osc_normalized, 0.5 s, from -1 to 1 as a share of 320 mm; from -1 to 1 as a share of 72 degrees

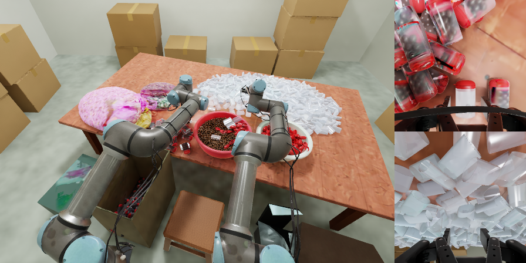R 1068 -389 106, 73 -6 -68, 8 100 0, 54. L 851 50 30, 0 1 -100, 96 28 1, 55. Camera -129 -55 952, 69 3 -73, 4 -100 0

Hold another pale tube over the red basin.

[0.000, 0.000, 0.000, 0.000, 0.000, 0.000, -0.25, -0.002, 0.000, -0.018, 0.001, 0.005, -0.007, 0.64]
